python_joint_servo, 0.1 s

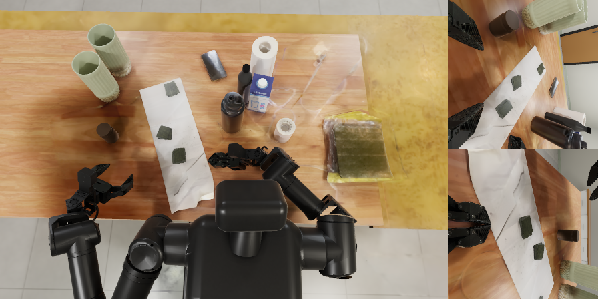R joints -12 -22 43 -112 3 36 46, 336 115 11, 9 82 -56, 99 -10 1, 0. L joints 56 22 61 -138 33 37 -48, 269 435 139, 74 -31 -60, -38 -93 2, 95. Camera 6 41 1210, 30 1 -95, 2 -100 -1
right.servo_j([-0.208, -0.389, 0.758, -1.956, 0.050, 0.624, 0.798])
right.gripper.move(0.000)
left.servo_j([0.980, 0.382, 1.058, -2.409, 0.578, 0.645, -0.836])
left.gripper.move(0.095)

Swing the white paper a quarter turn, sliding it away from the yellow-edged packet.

right.servo_j([-0.198, -0.381, 0.776, -1.938, 0.053, 0.600, 0.794])
